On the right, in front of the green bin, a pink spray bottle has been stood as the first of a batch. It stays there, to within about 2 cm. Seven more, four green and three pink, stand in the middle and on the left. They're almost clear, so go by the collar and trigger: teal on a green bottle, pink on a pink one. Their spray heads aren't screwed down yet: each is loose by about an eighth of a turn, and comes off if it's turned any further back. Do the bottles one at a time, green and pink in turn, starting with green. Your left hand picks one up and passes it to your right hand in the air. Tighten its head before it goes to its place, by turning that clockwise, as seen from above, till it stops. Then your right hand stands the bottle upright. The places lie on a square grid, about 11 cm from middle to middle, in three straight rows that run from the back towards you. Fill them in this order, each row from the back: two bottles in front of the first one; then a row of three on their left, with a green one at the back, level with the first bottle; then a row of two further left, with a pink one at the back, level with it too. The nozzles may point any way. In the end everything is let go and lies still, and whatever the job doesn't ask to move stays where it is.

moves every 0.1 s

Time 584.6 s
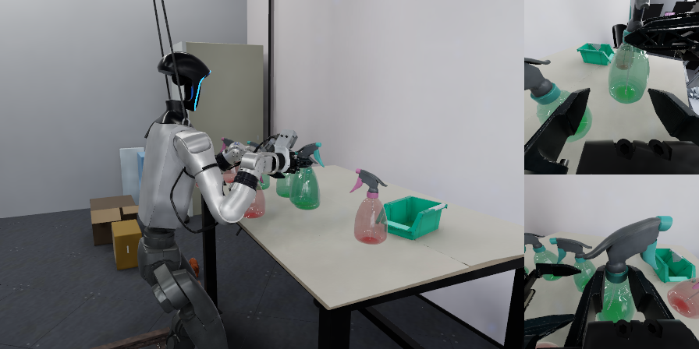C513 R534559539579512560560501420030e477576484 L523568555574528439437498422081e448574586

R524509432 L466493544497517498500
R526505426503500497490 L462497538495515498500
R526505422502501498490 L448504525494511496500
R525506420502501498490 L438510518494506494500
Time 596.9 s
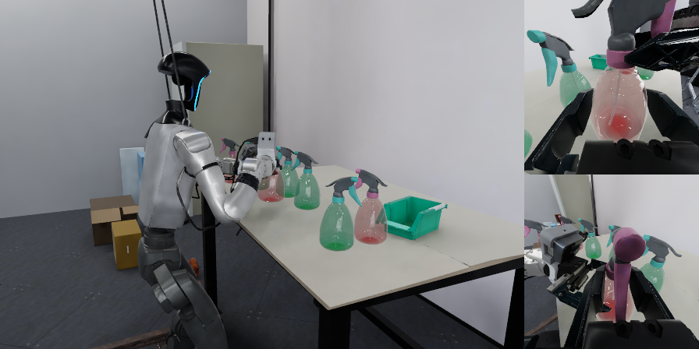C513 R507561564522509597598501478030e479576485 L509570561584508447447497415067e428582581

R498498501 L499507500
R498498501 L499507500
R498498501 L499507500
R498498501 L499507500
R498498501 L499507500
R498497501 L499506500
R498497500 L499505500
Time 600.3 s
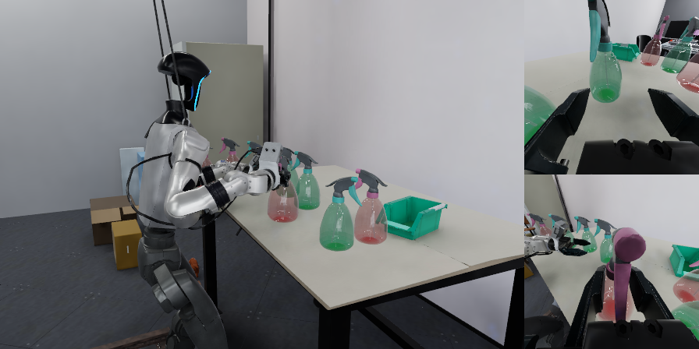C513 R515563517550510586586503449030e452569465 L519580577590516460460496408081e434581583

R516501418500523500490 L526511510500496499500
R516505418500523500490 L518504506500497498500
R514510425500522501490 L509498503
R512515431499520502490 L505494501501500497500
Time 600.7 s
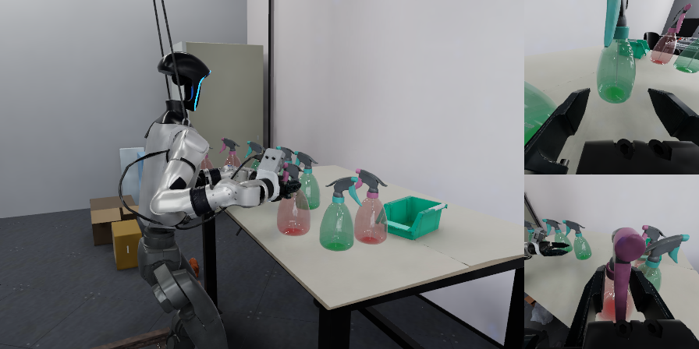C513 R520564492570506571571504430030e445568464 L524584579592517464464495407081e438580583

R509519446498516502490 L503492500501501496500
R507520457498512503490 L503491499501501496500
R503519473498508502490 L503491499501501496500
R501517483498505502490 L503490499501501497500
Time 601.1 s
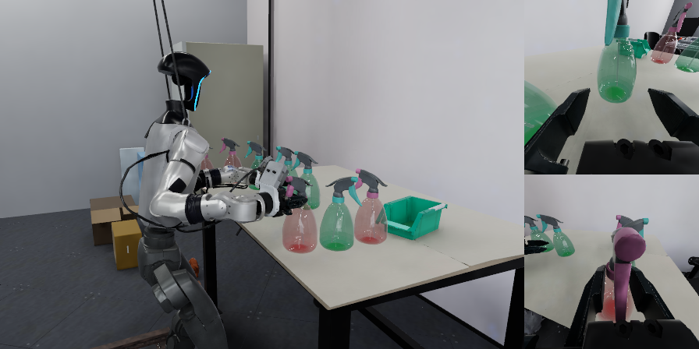C513 R522569479579506562561504421030e444569465 L524584579592517464464496407081e438580583

R499512491498503502490 L503490499501501497500
R499509495498501503490 L503491500500500497500
R499506496498501503490 L503490500501500496500
R499505496498501503490 L503490499501501496500
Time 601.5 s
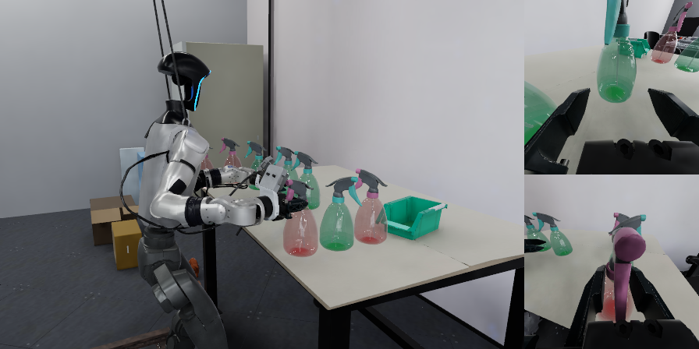C513 R522570479579506561561504420030e444570466 L524585579592517464464496407081e438580583

R499504496498501503490 L503490499501501496500
R498504496498500503490 L503490499500501496500
R498504497498500503490 L503490500500501497500
R498504496498501503490 L503490500500501497500
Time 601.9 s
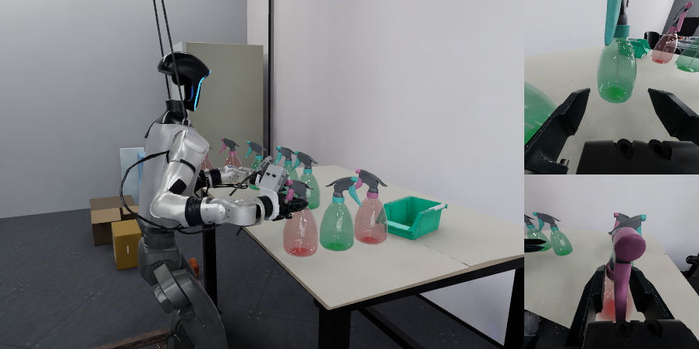C513 R522570479579507561561504421030e444570466 L525585579592517464464496407081e438580583

R499504496498501503490 L503490500500500497500
R498504496498501502490 L502491500501500497500
R498505496498501503490 L502490500501500496500
R498504496498501502490 L502490499501501496500
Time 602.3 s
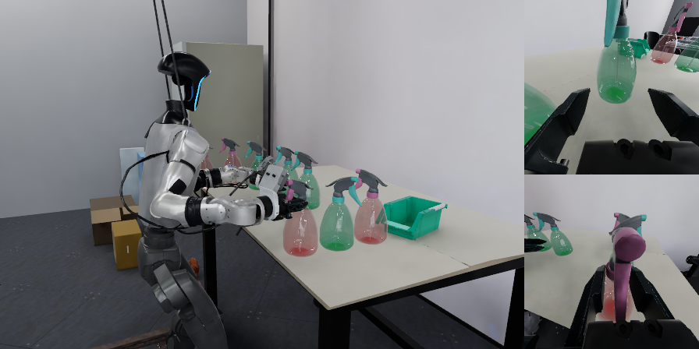C513 R522570479579506561561504421030e444570466 L525584579592517464464496407081e439580583

R498504496498501503490 L502491499500501496500
R498504496498501503490 L502491499500501497500
R498505496498501503490 L502492500500500497500
R498505496498501503490 L502492500
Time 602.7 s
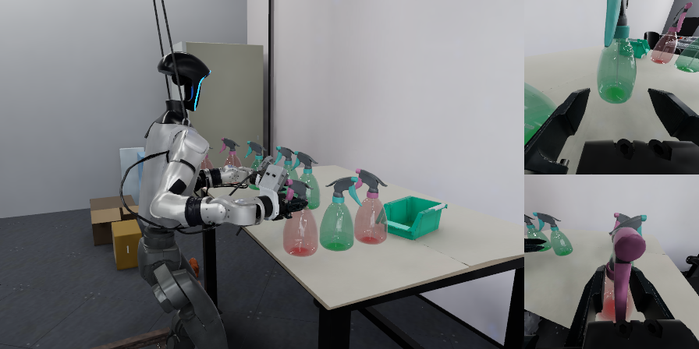C513 R522570479579506561561504421030e444570466 L525584579592517464464496407081e439580583

R498505496498501503490 L502491500500501497500
R498505496498501503490 L502491499500501497500
R498505496498501503490 L502491499500501497500
R498505496498501503490 L502491500501500497500
R499504497 L502491500501500497500
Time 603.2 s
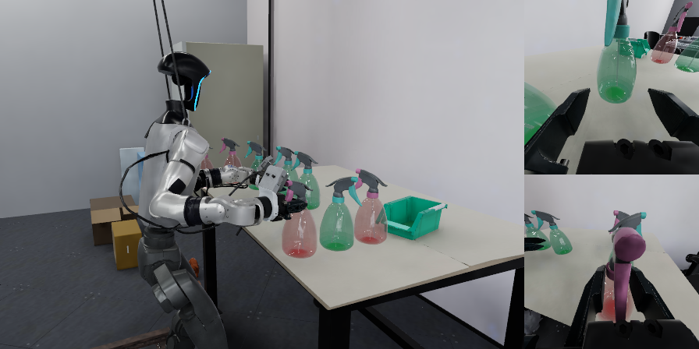C513 R522571478579508560560504420030e444569466 L525584579592517464464496407081e439580583

R500502498 L502491500501501496500
L502492500500501497500
L502492500500501497500
L502491500500500497500
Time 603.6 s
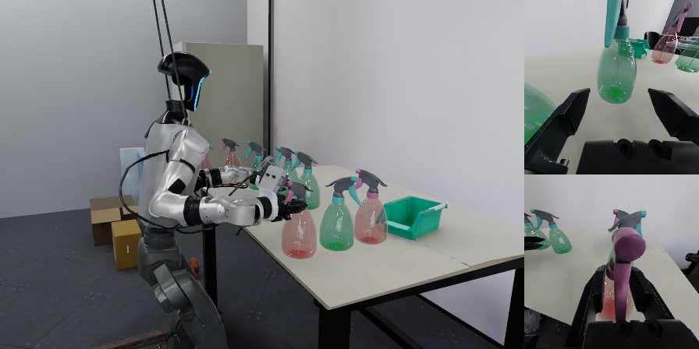C513 R522571478579509560560504420030e444569466 L525584579592517464464496407081e439580583

L502491500500500497500
L502491500501500497500
L502491500501501497500
L502492499500501496500
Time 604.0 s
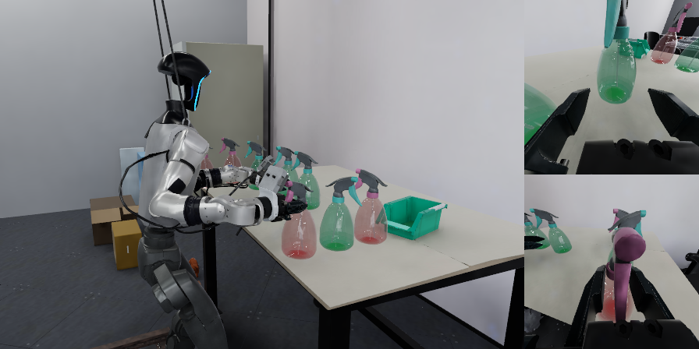C513 R522572478579509560560504420030e444569465 L525584579592517464464496407081e439580583

L502492499500501497500
L502491500500500496500
L502491500500500497500
L502491500500501497500
R500499500500500500522 L508490497500501497500
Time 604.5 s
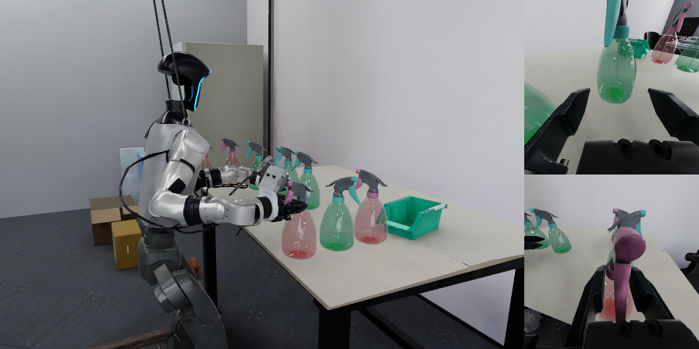C513 R522572478579509560560504420031e444569465 L525584579592517464464496407081e439580582

R500499500500500500522 L515490495500501496500
R500499500500499500519 L527491490500501496500
L536494487501501496500
R495499496 L535496487
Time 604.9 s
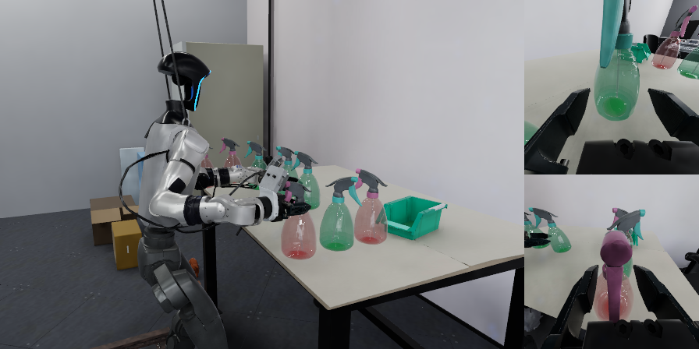C513 R522572477579510560560504420051e443568465 L534583575591515463463496407081e447577581

R490498493 L529498489
R478495485 L520496492
R470492481 L514494494
R463484485502497497500 L508492496500500497460
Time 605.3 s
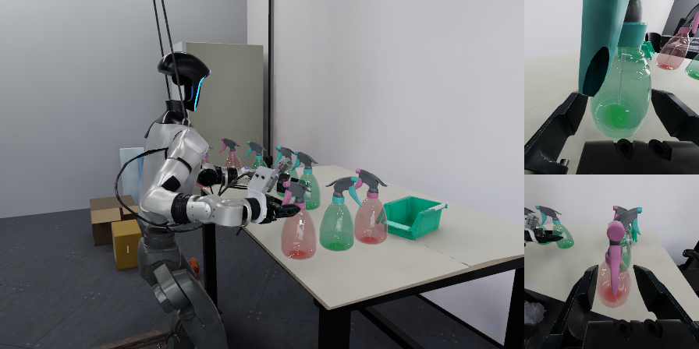C513 R513571472579512560560504420051e438566465 L540585573591516463463496407080e453574580

R461477493503494496500 L505490497500500497460
R467474511503491496500 L504489498500501497460
R475475525503489496500 L504489498501501497460
R487480548503485496500 L503487498501501496460
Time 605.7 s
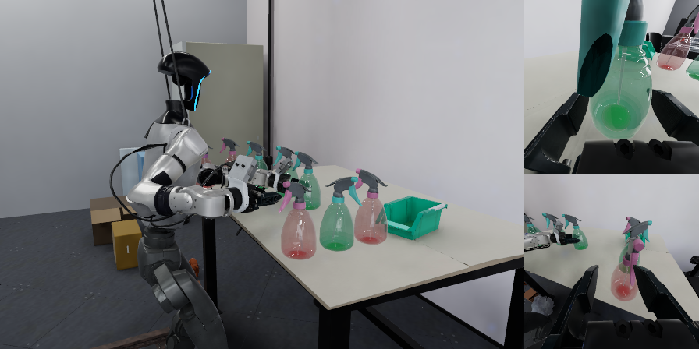C513 R503564476572509568569503427051e432563466 L540585573592517464464496407078e453574580

R494485562504483497500 L502486498501501496490
R502491574504483498500 L497480495500505496490
R507494578504483499500 L493476494500509496490
R511497580503483499500 L485473490500516496490
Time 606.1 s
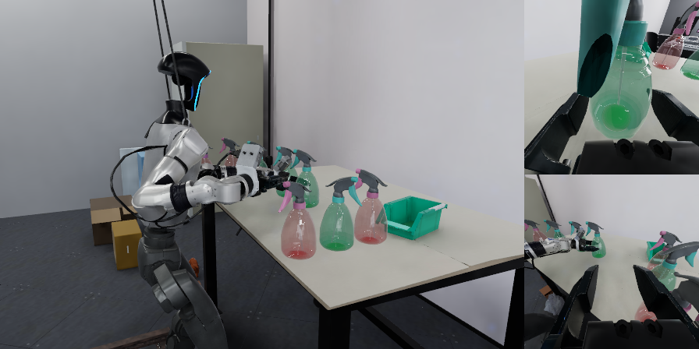C513 R505560501558503582582501442051e437566466 L538583572589517459458497409078e452574581

R512500579502483500500 L479473486499521496490
R512503578500484502500 L473475484499525496490
R512504578499484503500 L471475483498527496490
R510505576497485504500 L474477484498526496490
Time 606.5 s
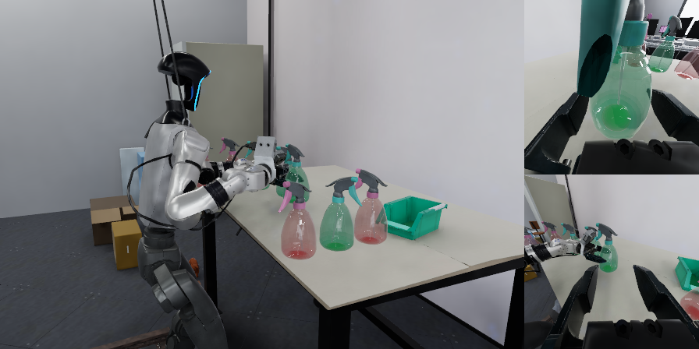C513 R511558528541502591591500459051e456571467 L528578568574517435435496424078e450573586

R509507573496486505500 L477479486498523496490
R506509561495488505500 L483480489499519496490
R504509552495490505500 L486482493499515496490
R502509536496493504500 L492484495499511496490
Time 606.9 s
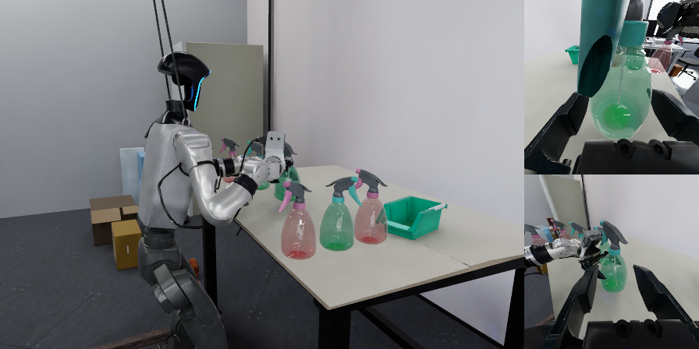C513 R514558548528507596596502472051e474572474 L521575564559516421420494440078e450571588

R501506527497494502500e521496513 L495485497499507496490
R500504515498496501500e511497506 L499487499499504495490
R499499509 L500487500499502495490
R498497504 L502487500499501495490
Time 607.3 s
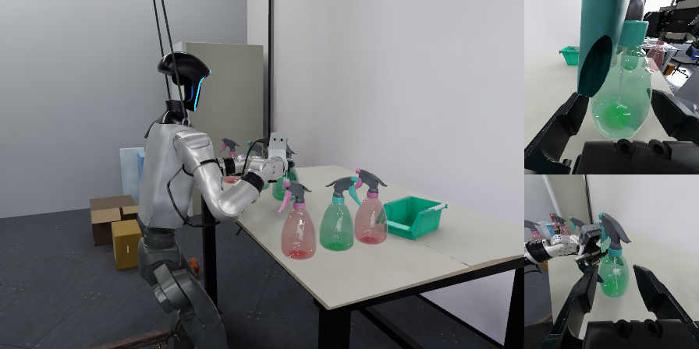C513 R515561552525511596597503475051e479572477 L520575564556516418418494443078e450571589

R498496504 L502487500499501496490
R498496504 L502487500499501495490
R498496504 L502487500499501495490
R498496504 L502487500499501495490
R498495503 L502488500499501496490
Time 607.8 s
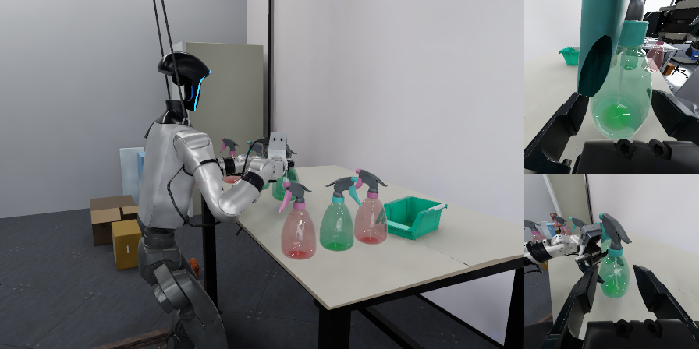C513 R515560552524511596597502475051e479571477 L520575563555516418418494443078e450571589

R499496503 L502488500499501496490
R499497502 L503488500499501496490
R499498502 L503488500499501496490
R499498501 L502488500499500496490
